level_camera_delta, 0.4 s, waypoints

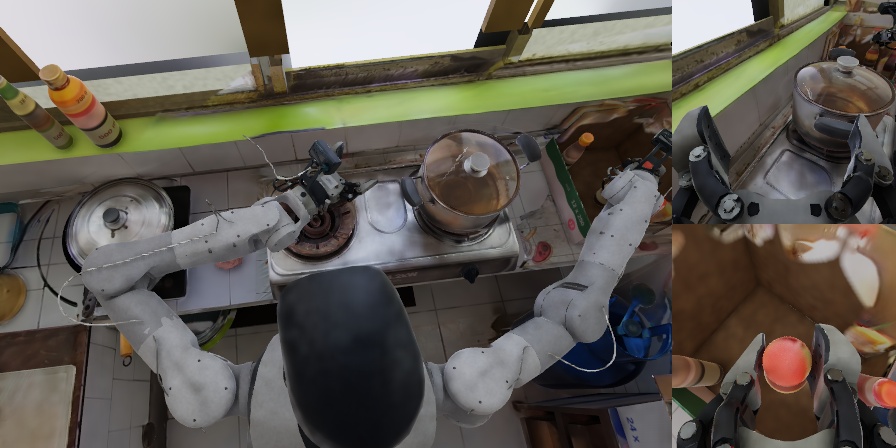R 807 991 561, 62 50 60, 70 0 -72, 34. L 43 821 482, 79 0 61, 61 0 -79, 108. Camera 1207, -2 93 38, 100 2 0

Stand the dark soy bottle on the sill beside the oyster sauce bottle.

R419366531499489501466 L500500500500500500501
